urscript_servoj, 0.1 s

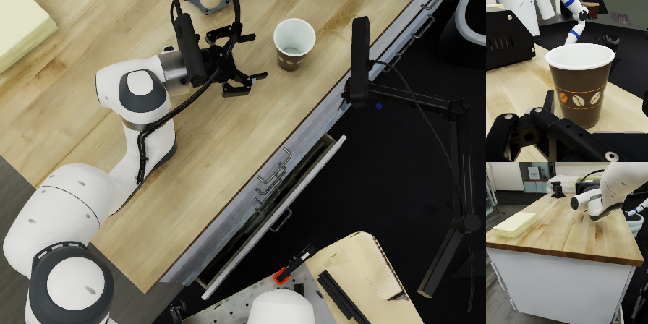R joints 59 68 -69 -114 -23 129 -59, 555 -259 274, -17 -98 -14, -98 18 -8, 88. Camera 139 -9 1207, 23 -11 -97, -44 -90 0
servoj([1.0218, 1.1932, -1.2097, -1.9903, -0.4098, 2.2505, -1.0235])
rq_move(1)

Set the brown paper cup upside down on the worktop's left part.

servoj([0.9871, 1.1840, -1.1961, -1.9562, -0.4123, 2.2381, -1.0772])
